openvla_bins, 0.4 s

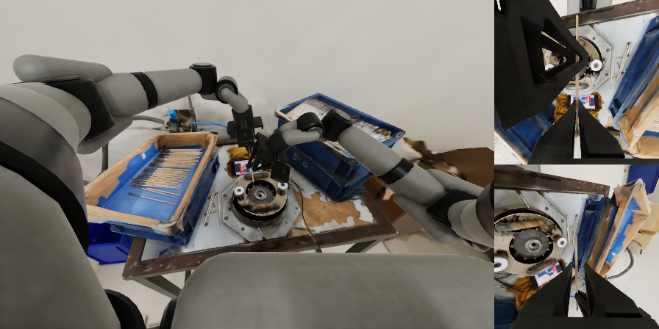R 15 6 511, -61 57 55, -79 -37 -50, 20. L 7 -49 555, 16 79 60, -99 15 7, 4. Base. Camera 607, 0 -70 -71

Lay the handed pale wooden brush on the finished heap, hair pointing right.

127 129 128 128 127 127 61 128 126 127 129 128 128 0 128 128 128
